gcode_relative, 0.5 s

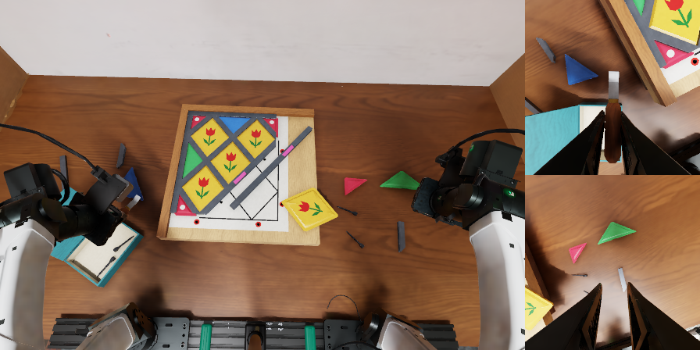R 270 -362 172, 38 -15 -91, -39 -92 0, 32. L 239 314 129, 37 -17 -91, -51 -86 -5, 18. Camera 48 -1 751, 43 -1 -90, 1 -100 2

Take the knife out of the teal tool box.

T1 G91 G1 X0.0 Y0.0 Z0.0 A0.0 B0.0 C0.0 S32.7
T2 G91 G1 X24.8 Y-50.2 Z-0.3 A0.9 B4.8 C5.3 S0.0
